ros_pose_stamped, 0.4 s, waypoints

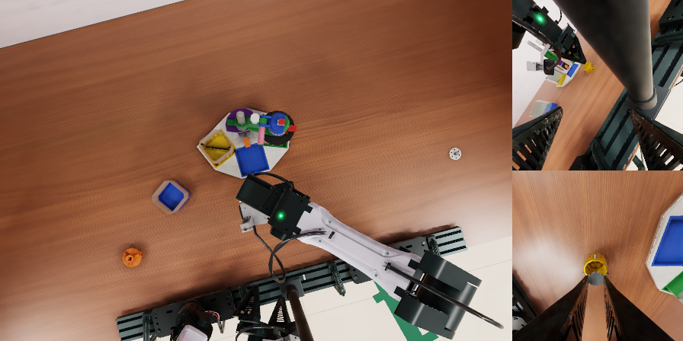R 202 -28 52, 0 -1 -100, 100 0 0, 21. L 9 58 82, 78 -42 -46, -62 -51 -60, 93. Camera 263 22 888, 4 -1 -100, -26 -97 0
right_pose: {position: {x: 0.2017, y: -0.0277, z: 0.0522}, orientation: {x: 0.706, y: 0.708, z: -0.003, w: 0.002}}
right_gripper: {position: 0.0209}
left_pose: {position: {x: 0.0089, y: 0.0581, z: 0.0820}, orientation: {x: -0.697, y: 0.492, z: -0.517, w: 0.065}}
left_gripper: {position: 0.0934}

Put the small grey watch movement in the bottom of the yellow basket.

right_pose: {position: {x: 0.2007, y: -0.0273, z: 0.0514}, orientation: {x: 0.708, y: 0.706, z: -0.003, w: 0.007}}
right_gripper: {position: 0.0163}
left_pose: {position: {x: 0.0092, y: 0.0578, z: 0.0841}, orientation: {x: -0.696, y: 0.493, z: -0.519, w: 0.061}}
left_gripper: {position: 0.0940}
